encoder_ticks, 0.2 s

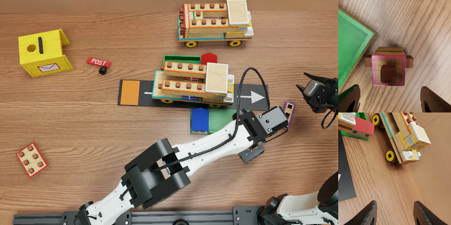R joints -38 95 58 -20 -63 -103, 368 -358 176, 76 53 -37, 60 -37 70, 37. L joints -63 130 107 -55 1 -4, 213 -189 62, 8 -19 -98, -86 -51 2, 61. Camera 18 44 908, 34 -2 -94, -3 -100 1
1611,3125,2705,1818,1335,875,37,1328,3527,3260,1419,2059,1998,61

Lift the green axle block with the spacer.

1611,3125,2705,1818,1335,875,37,1328,3512,3273,1425,2044,2000,61
